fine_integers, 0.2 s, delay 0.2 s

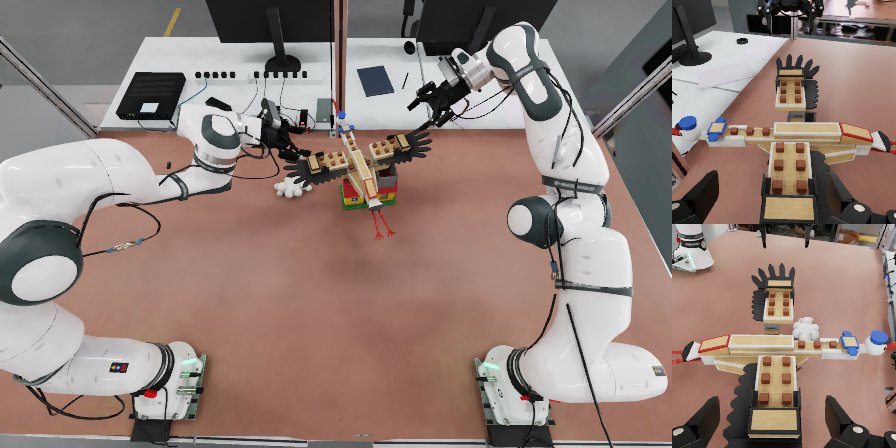R 716 -236 358, -23 74 -63, 95 31 1, 88. L 623 105 353, 28 -80 -53, -95 -32 -2, 88. Camera 1 -1 1046, 44 1 -90, 1 -100 -1
71640,-23602,35762,-13709,-19020,-6676,8842,62270,10451,35350,19016,-13832,10669,8844

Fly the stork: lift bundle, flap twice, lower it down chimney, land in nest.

72179,-24291,34878,-14032,-18978,-6264,8900,60574,11682,34930,19299,-13978,10008,8900
